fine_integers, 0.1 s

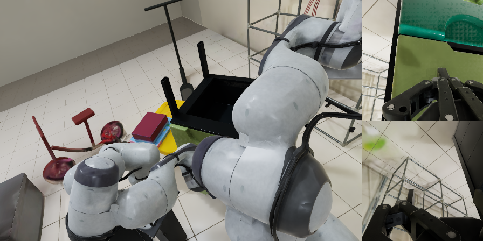R 462 -334 963, 43 0 -90, -7 100 -4, 88. L 273 23 579, 63 17 -76, -22 97 3, 0. Camera -301 -276 1455, 57 50 -65, 47 -85 -23
46227,-33434,96287,-1121,26937,-310,8840,27295,2328,57856,-2621,24186,1372,0

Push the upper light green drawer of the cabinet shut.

42244,-36331,96058,-1188,26539,266,8798,28583,330,54914,-2582,24817,951,20
